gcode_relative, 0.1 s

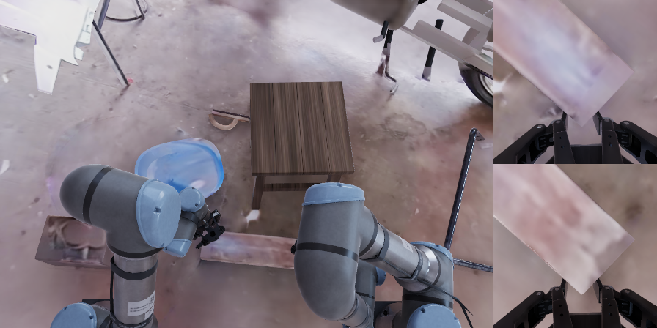R 199 -200 52, 6 4 -100, 62 -79 1, 43. L 326 167 52, -6 -4 -100, -62 79 1, 42. Camera 0 3 1381, 41 1 -91, 1 -100 -1

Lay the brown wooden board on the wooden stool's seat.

T1 G91 G1 X0.1 Y-0.9 Z3.7 A0.0 B0.0 C0.0 S3.2
T2 G91 G1 X0.4 Y-1.4 Z3.5 A0.0 B0.0 C0.0 S2.4
